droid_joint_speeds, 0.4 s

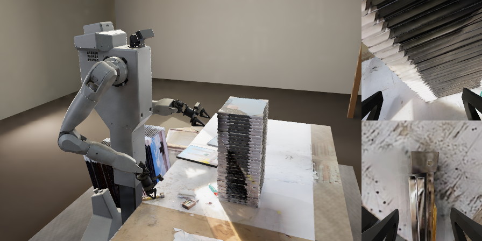R joints 32 -17 20 99 14 -41 18, 219 -113 29, 26 25 -93, 64 -77 -3, 59. L joints -30 16 -1 -133 -6 36 0, 443 258 419, 93 2 -38, -12 -93 -34, 90. Camera 984 -1643 1142, -33 88 -34, 94 35 0

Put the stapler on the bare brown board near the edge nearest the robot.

[-0.02, 0.01, 0.00, -0.04, 0.01, 0.01, 0.00, 0.81, 0.00, 0.00, 0.00, 0.00, 0.00, 0.00, 0.00, 0.01]
